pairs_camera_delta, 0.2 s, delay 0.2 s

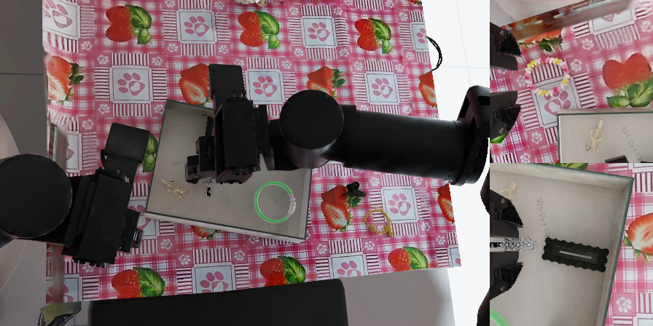R -64 23 851, -24 23 95, 97 -1 24, 15. L -213 112 746, -24 21 95, 95 24 18, 26. Camera 858, 23 -22 -95

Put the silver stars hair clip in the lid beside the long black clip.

R: position x=+1 y=-1 z=+8 rotation rx=+0.2 ry=+0.2 rz=-0.5 grip=+13 | L: position x=+0 y=+0 z=+0 grip=-1
